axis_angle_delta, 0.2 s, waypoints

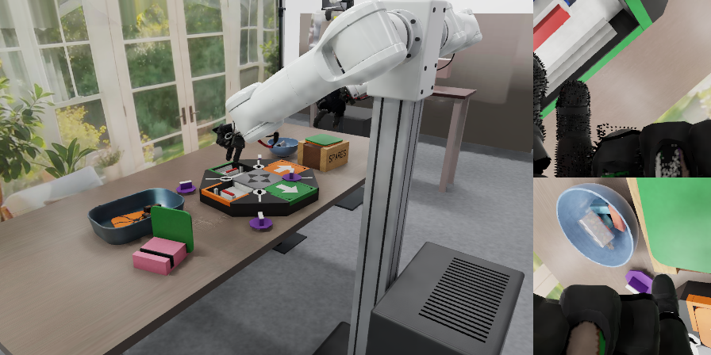R 404 -384 159, 1 0 -100, -84 -54 -1, 50, tips -22 -124 198, -6 -174 197, 0 -131 118, 8 -123 102, 20 -127 101. L 573 -36 78, -1 -1 -100, 99 -11 -1, 19, tips -25 146 188, -11 161 180, -19 132 96, -3 134 89, 8 132 78. Camera -325 938 550, 56 -73 -38, -79 -61 0

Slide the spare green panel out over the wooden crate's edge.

right position: -3.4 -0.8 -0.8; rotation: 0.11 0.83 0.55 0.8; gripper: 5.2; thumb: 0.0 0.0 0.0; index: 0.0 0.0 0.0; ring: 0.0 0.0 0.0; little: 0.0 0.0 0.0
left position: -0.1 0.0 0.1; rotation: 0.50 -0.86 0.11 0.3; gripper: 2.0; thumb: 0.0 0.0 0.0; index: 0.0 0.0 0.0; middle: 0.0 0.0 0.0
